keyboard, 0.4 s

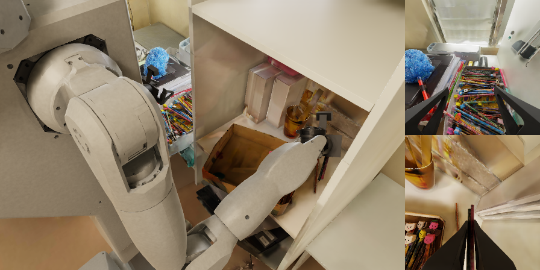R 412 699 593, 58 67 47, 81 -40 -43, 12. L -162 737 951, 64 38 67, 72 3 -70, 89. Camera 1053, 0 73 68, 100 0 0

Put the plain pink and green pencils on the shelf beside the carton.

R> d9 f7 w3 i1 e1 j1 x12
